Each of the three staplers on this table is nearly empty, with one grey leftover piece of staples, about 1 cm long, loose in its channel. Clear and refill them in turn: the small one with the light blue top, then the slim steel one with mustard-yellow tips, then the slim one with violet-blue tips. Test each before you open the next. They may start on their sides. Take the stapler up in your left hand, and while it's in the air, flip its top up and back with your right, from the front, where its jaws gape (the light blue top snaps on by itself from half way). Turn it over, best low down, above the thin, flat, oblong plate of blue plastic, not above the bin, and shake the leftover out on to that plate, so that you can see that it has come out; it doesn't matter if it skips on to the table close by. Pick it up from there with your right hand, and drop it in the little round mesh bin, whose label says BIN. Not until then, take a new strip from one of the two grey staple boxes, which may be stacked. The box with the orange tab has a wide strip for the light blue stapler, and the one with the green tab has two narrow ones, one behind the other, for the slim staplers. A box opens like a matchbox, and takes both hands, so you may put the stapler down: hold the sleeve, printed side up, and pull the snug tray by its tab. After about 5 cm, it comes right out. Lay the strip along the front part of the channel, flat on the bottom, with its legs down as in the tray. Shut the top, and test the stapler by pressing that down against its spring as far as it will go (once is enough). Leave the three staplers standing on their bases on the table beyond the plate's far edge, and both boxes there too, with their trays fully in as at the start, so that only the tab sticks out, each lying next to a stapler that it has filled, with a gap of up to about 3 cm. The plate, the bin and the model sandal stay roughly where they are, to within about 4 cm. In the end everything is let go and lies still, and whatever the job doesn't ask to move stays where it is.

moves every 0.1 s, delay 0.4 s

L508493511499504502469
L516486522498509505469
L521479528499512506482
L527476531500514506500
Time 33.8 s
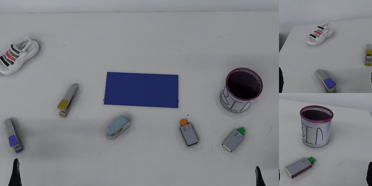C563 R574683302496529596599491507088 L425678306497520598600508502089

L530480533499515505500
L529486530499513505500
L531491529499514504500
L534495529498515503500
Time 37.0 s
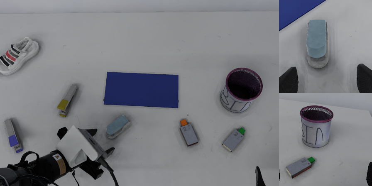C563 R574683302496529596599491507088 L478708327563556553566497425059

L503483509505499497500
L503483509505498497500
L503485508504499498500
L501488506503499498500
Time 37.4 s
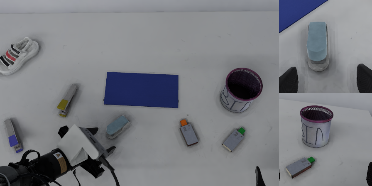C563 R574683302496529596599491507088 L479708327563556553566498425059

L500493504
L499498501
hold
hold
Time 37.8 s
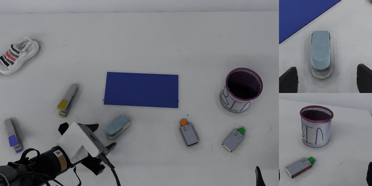C563 R574683302496529596599491507088 L479705329564553555566499425059

hold
L502503505
L504506510501501501500
L506510511
L506513509
L507513508
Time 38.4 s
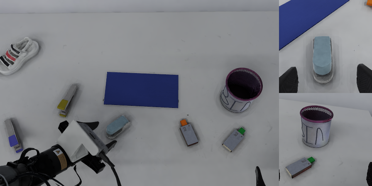C563 R574683302496529596599491507088 L480704330564552556566499425059

L508512507
L509512506
L508512505
L508511505
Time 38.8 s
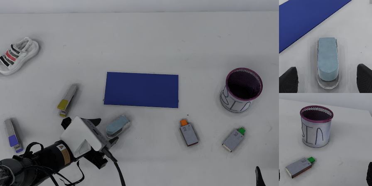C563 R574683302496529596599491507088 L481707333564553556566500425059

L508511505
L507507505
L505502503
L503499502
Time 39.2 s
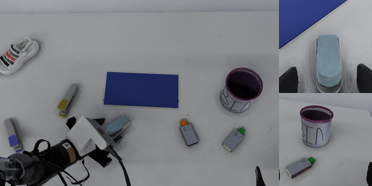C563 R574683302496529596599491507088 L483712335564554556566499425059

L502498502
L502499501502501499460
L502499501502501499460
L502499500502501500470
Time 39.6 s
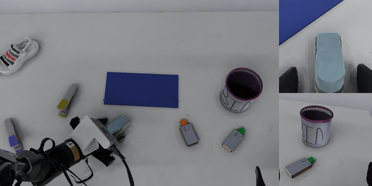C563 R574683302496529596599491507088 L484714336563554556566499425059

L502499500502501500488
L501499500501500500489
L501499500501500500489
R495494501496500507460 L501488500
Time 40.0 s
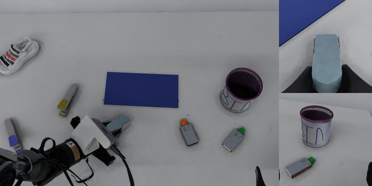C563 R574683302496529596599491507088 L484714336564553556566499425027

R490488502492499513460 L502477501
R486481504489499518464 L511467503507502500490
R485477505488500519483 L520464504512504500490
R489482504492500514493 L518473503511504500490
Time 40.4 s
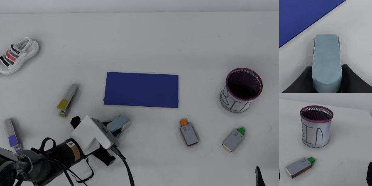C563 R574683302496530595599491507081 L484714337564553556566501425027

R488484506491500514500 L519476504513503501490
R485483508489500516500 L522475505516503501490
R481480511486501518500 L527471505519505501490
R479479512485501519500 L528468505521505501490
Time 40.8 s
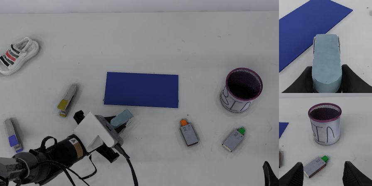C563 R570678303490539592599510507039 L488705337566548558564506423027

R477482513484502518500 L529468504521505500490
R476483514484502518500 L529469504521505501490
R475485515484503517500 L528472504521505501490
R476486515484503515500 L527474503520505501490
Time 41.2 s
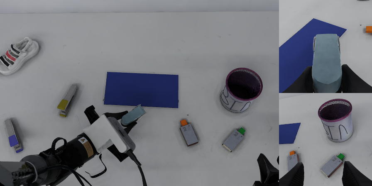C563 R565674306483548586596527503038 L496699338568540561559520422027

R475488515483504515500 L518482502513503501490
R473489515482504514500 L509489501507501500490
R470490514481504515500 L502494501
R468491514481505515500 L501496501
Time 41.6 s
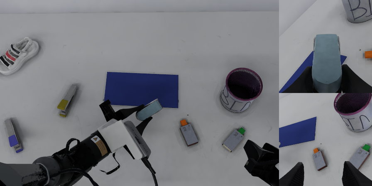C563 R557669311474558577588547494038 L505692339572528564552539424027

R466493513481505514500 L501495500
R465495513480505513500 L501495500501500499490
R464498512480505512500 L500494500
R463498511480506512500 L500495500
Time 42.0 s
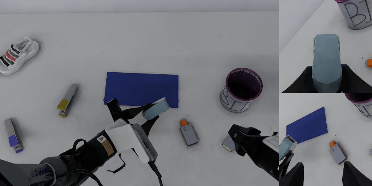C563 R549667316468568566579558479038 L508690339573525564550545426027

R461500509479506511500 L500495500
R460502507478506511500 L501495500
R460504505478506510500 L501495500
R462504503479506508500 L500495500
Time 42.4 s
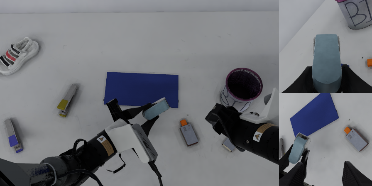C563 R538668323462577552569561460038 L508690339572524564550546426027

R472500499485504506500 L501495499
R477500496488503504500 L501495500
R481499495490502504500 L500496500
R482498495490502503500 L500497500
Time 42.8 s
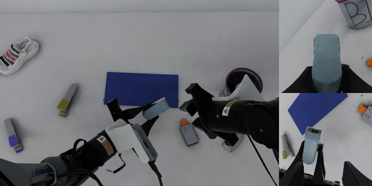C563 R525672329458583537558556441038 L508690339572524564550546426027

R485496494492502503500 L500498500
R488493493493501503500
R490491491494500503500
R492489490495499503500
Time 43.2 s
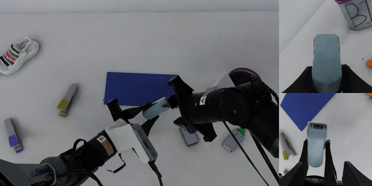C563 R517676332457586528553549431038 L508690339573524565550546427027

R495489491497499502500
R497488493
R499489494
R499489495501498501500
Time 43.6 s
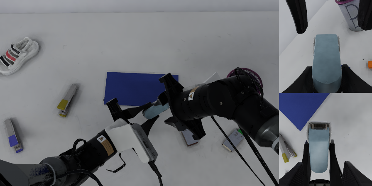C563 R513679333457587524549545426038 L508689339573524565550546427027

R499487493
R499485493
R501484492
R501484491
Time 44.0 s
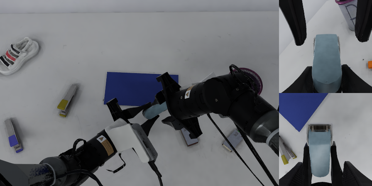C563 R512681334457587522549543424038 L508689339573524565550546427027

R501484491
R501484491
R501485491
R500488493
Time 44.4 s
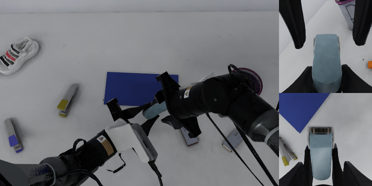C563 R512681335457587523548544424038 L508689339573524565550546427027

R500493496
R500497498
hold
hold
hold
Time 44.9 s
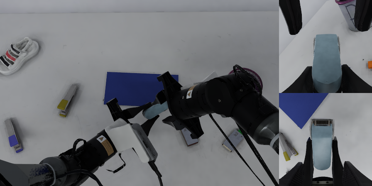C563 R512678333456587523549545425038 L508689339573524565550546427027

R496506502
R492512504500501501500
R489516506
R489521507501502501500
R491522506
R493521505
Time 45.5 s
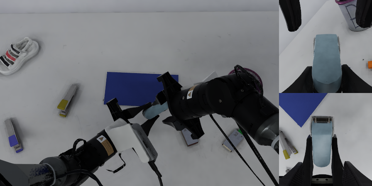C563 R512678333455587523550545426038 L508689339573524565550546427027

R496515504
R499511503
R501508502
R501508501
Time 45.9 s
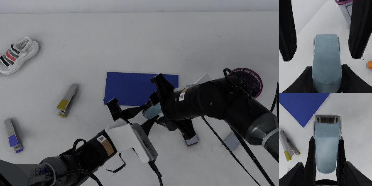C563 R508681334454586524549547426038 L508689339573524565550546427027

R501508501500501499495
R501507501500501499495
R501506501500501499495
R501504501500501499495
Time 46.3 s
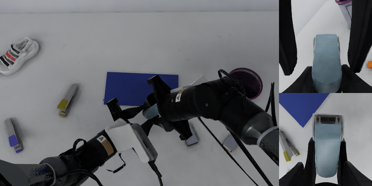C563 R507683334454585524549547426038 L508689339573524565550546427027

R501502501500500500495
R501501500500500500495
R500500500500500500495
R500500500500500500495
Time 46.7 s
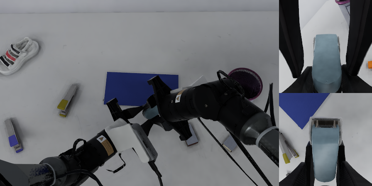C563 R507684335454586525548547426032 L508689339573524565550546427027

R500500500500500500495
R500500500500500500495
R500499500500500500495
R500499500500500500495
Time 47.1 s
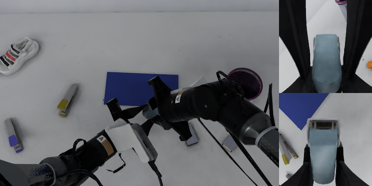C563 R507685335455586525548547426025 L508689339573524565550546427027

R500500500500500500495
R503495499500500500508
R507489497
R511485497
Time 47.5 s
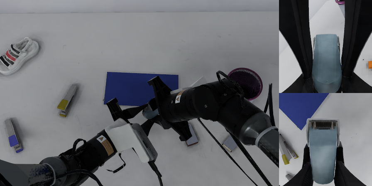C563 R507685335455586524548547426022 L508689339573524565550546427027

R514482497
R518482500 L499502500
R520481503 L498504501
R523483507 L496506502498499502490
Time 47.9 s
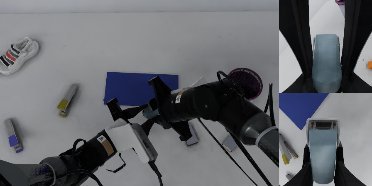C563 R507684334455586524548547426022 L508689339573523564550546427027

R525485510 L495508502498499502490
R526489514 L496507502
R526493515 L497504501
R525496516
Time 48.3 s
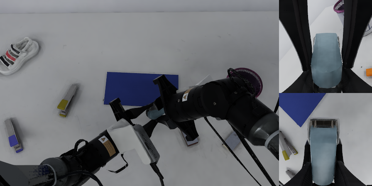C563 R510681333454586523548546425022 L510687338575521563550546426027

R523499517 L501499499
R517499513 L502497498
R511500509 L502496499
R506500505 L502496499
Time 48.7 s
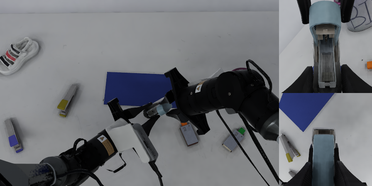C563 R516678336454586523548546425022 L508690339573524564550546426027

R504499504 L503496499
R503499503501500499514 L503496499
R503499503500500499514 L502497499
R501499502500500500508 L502498499
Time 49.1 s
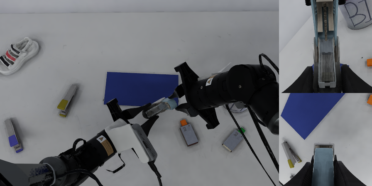C563 R520678339454586524548547425022 L508690339573525564550546426027

hold
hold
hold
R503494497
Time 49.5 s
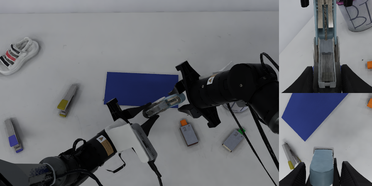C563 R521678339455586525548547426034 L508689339573523564550545426027

R506487495
R509482494
R510478493
R507483494
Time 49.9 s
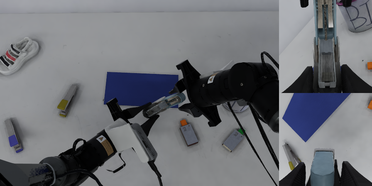C563 R522678340455586525548547426035 L508689339573523564551545426027

R504490496
R502495498
R502496499
R501496499
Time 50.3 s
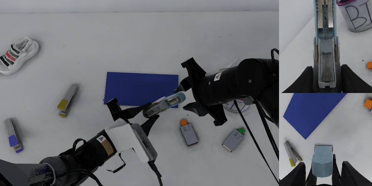C563 R524674338454586524548546426035 L508689339573523564550545426027

R501496499
R501497499
R500498499
hold
hold
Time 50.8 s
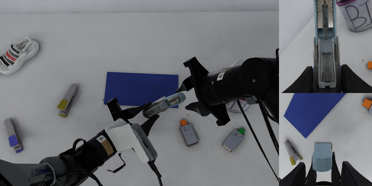C563 R525672338455586524548546426035 L508689339573523564550545426027

hold
R499498501504495496495 L501496515501504500490
R498496502508490492495 L502493529502508499490
R498496502508490492495 L503493528501508499490
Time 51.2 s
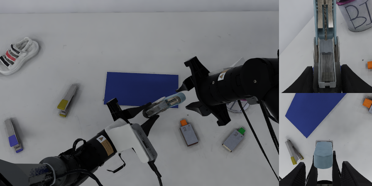C563 R525672338454586525548547426035 L508689339573523564550545426027

R497496501508489492495 L503492530501509498490
R497496501508489492495 L502490534501509498490
R497496502509488492500 L502488537501509497490
R497496504510488491500 L501486539502509497490
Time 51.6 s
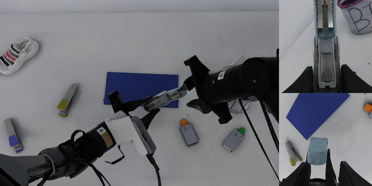C563 R525671339457586526553548429030 L509688344576522561546547425027

R497495504511488491500 L502485540502509497490
R497495505511488491500 L502482541502509497490
R498494506512488491500 L502478541503510496490
R497493507513488491500 L502476540503510496490
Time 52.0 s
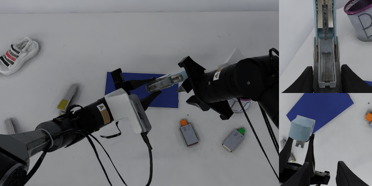C563 R525670339461588528563548439025 L510685355583519552538548421027

R497492508513488491500 L502475540503509496490
R496490509514486489500 L500485526500506497490
R496489510516484488500 L498495513498502499490
R496491510517483487500 L497497505514501505490
